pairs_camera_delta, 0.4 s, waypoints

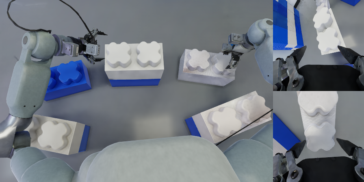R 502 -172 1059, -2 23 97, 16 -96 23, 101. L -137 -198 852, 61 -16 78, -16 93 32, 101. Camera 1205, 0 -25 -97

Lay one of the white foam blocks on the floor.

R: position x=+6 y=+1 z=+3 rotation rx=-1.0 ry=+1.0 rz=-0.8 | L: position x=+74 y=-6 z=+9 rotation rx=+1.2 ry=-10.5 rz=+26.5
